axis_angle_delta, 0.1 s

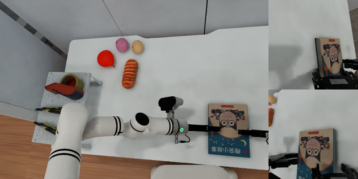R 248 -203 33, 13 56 -82, 2 -83 -56, 63. L 258 -67 41, 7 -72 -69, -10 -69 71, 63. Camera 150 -2 919, 29 26 -92, 6 -96 -26

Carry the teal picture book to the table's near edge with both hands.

right position: 0.9 0.7 0.0; rotation: 0.06 0.97 0.25 7.2
left position: 0.6 -0.3 -0.1; rotation: 0.06 1.00 -0.06 6.9
